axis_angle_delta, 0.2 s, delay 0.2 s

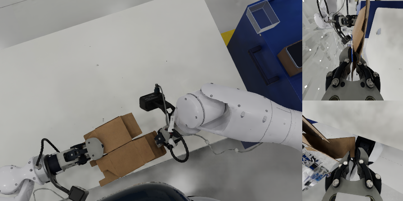R 318 -125 184, -4 41 -91, 5 -91 -42, 19. L 370 36 228, -6 -100 0, 0 0 -100, 2. Camera 203 -40 1126, 25 -11 -96, -42 -91 0

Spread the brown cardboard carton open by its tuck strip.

right position: -1.1 0.5 4.5; rotation: 0.84 -0.14 -0.52 14.0; gripper: 2.0
left position: 0.0 0.0 0.0; gripper: 0.0
